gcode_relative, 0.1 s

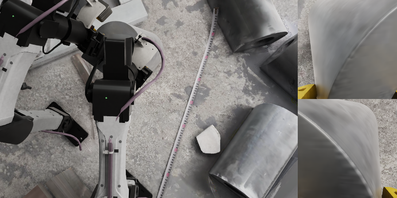R 327 82 292, 45 25 -86, 12 -97 -22, 57. L 313 189 298, 43 -31 -85, -1 -94 34, 59. Camera 230 -69 915, 8 7 -99, 68 -74 0

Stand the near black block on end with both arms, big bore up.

T1 G91 G1 X9.5 Y1.0 Z0.1 A0.2 B-0.2 C-0.6 S53.7
T2 G91 G1 X9.2 Y1.0 Z-0.4 A-0.2 B0.2 C0.8 S54.5
